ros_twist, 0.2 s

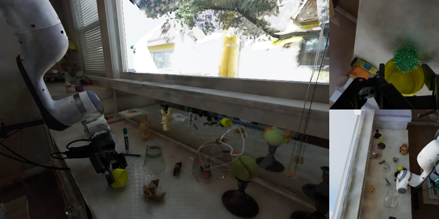R 378 -6 31, -5 -82 -57, 84 28 -47, 57. Camera 208 -444 396, 63 72 -28, 75 -66 -2

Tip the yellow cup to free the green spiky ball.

twist: {linear: {x: 0.000, y: 0.000, z: -0.009}, angular: {x: -0.04, y: -0.39, z: -0.27}}
gripper: {position: 0.017}
